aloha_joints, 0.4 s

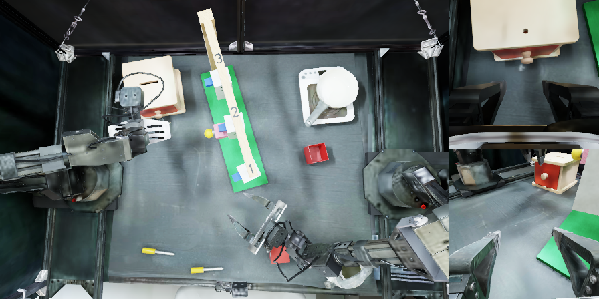R joints 32 25 32 74 -71 -30, -67 2 105, 54 83 -16, 83 -55 -2, 65. L joints 16 -17 42 29 62 -93, 151 251 122, 43 6 -90, 8 -100 -2, 46. Camera 3 2 851, 11 5 -99, 1 -100 -5
[0.275, -0.296, 0.739, 0.508, 1.084, -1.623, 0.71, 0.555, 0.438, 0.558, 1.285, -1.231, -0.525, 1.00]

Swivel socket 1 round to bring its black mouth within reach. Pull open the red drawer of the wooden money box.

[0.345, -0.245, 0.711, 0.500, 1.071, -1.654, 0.69, 0.638, 0.466, 0.429, 1.618, -1.489, -0.684, 1.00]
